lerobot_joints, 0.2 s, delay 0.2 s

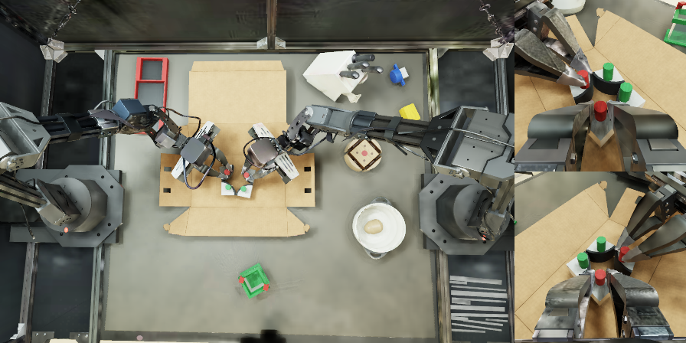R joints -27 30 13 -101 -48 59, 80 54 53, -49 69 -53, 81 58 0, 13. L joints 41 13 46 97 -54 -36, 86 106 52, -47 -70 -53, -83 56 0, 12. Camera 4 4 860, 10 3 -99, 2 -100 -3
{"right_j1.pos": -26.9, "right_j2.pos": 30.4, "right_j3.pos": 12.9, "right_j4.pos": -101.2, "right_j5.pos": -48.0, "right_j6.pos": 58.9, "right_grip.pos": 20, "left_j1.pos": 40.9, "left_j2.pos": 12.7, "left_j3.pos": 46.4, "left_j4.pos": 97.1, "left_j5.pos": -54.0, "left_j6.pos": -35.7, "left_grip.pos": 19}

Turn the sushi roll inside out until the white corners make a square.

{"right_j1.pos": -28.6, "right_j2.pos": 36.1, "right_j3.pos": 2.3, "right_j4.pos": -110.5, "right_j5.pos": -57.8, "right_j6.pos": 62.7, "right_grip.pos": 0, "left_j1.pos": 41.1, "left_j2.pos": 17.4, "left_j3.pos": 38.6, "left_j4.pos": 106.4, "left_j5.pos": -60.5, "left_j6.pos": -38.9, "left_grip.pos": 0}
